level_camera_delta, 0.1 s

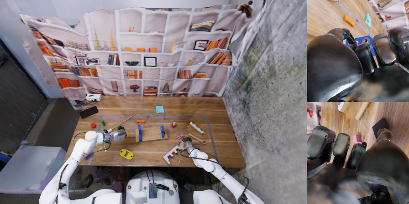R 306 1221 524, 32 89 31, 69 0 -72, 39, tips 41 -142 240, 43 -191 239, 36 -146 143, 59 -145 137, 72 -151 119. L -233 1103 578, -6 55 83, 100 0 7, 0, tips -34 172 214, -38 179 217, -21 159 126, 2 160 127, 18 171 111. Camera 1289, 1 78 62, 100 -2 0

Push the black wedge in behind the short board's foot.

R494510493504499495502t500500500i500501500m500500500 L500500500t500500500i500500500
